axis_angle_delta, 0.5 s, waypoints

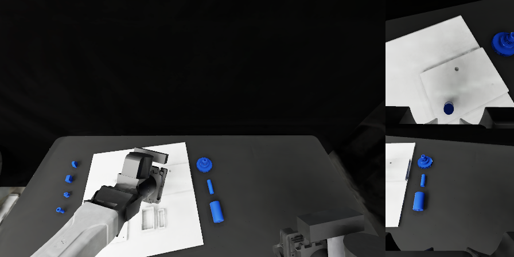R 254 -201 165, 68 11 -72, 15 -99 -1, 49. L 429 129 55, 58 -16 -80, -27 -96 0, 34. Camera 217 17 621, 65 -3 -76, -2 -100 2

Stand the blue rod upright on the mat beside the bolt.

right gripper: 4.9
left position: 2.0 -0.5 -1.4; rotation: -0.31 -0.95 0.00 3.2; gripper: 3.4
